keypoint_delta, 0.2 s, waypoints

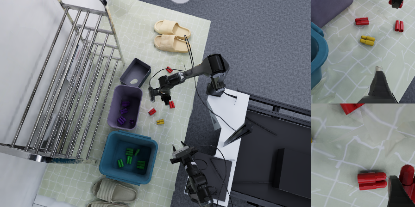R 60 1239 370, 7 100 0, -14 1 99, 27. L 117 1131 79, -32 58 75, 90 -5 42, 43. Camera 1309, 0 97 26, 100 0 0

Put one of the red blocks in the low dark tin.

R501492499493501529500500475 L500500500496500498504500502
